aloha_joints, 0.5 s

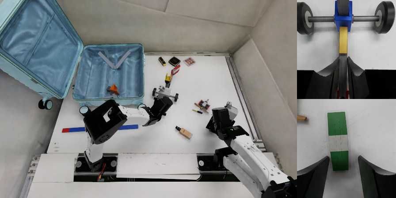R joints 11 44 18 -32 26 36, 184 -328 28, 55 -34 -76, -54 -84 -1, 55. L joints -56 112 58 15 -30 -22, 324 -36 28, 79 -27 -54, -33 -94 -1, 14. Camera -115 39 850, 51 0 -86, -1 -100 -1
[-0.982, 1.947, 1.011, 0.258, -0.522, -0.379, 0.15, 0.196, 0.766, 0.309, -0.556, 0.456, 0.633, 0.58]

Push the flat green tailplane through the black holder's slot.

[-0.982, 1.947, 1.011, 0.258, -0.522, -0.379, 0.00, 0.203, 0.768, 0.274, -0.505, 0.425, 0.616, 0.58]
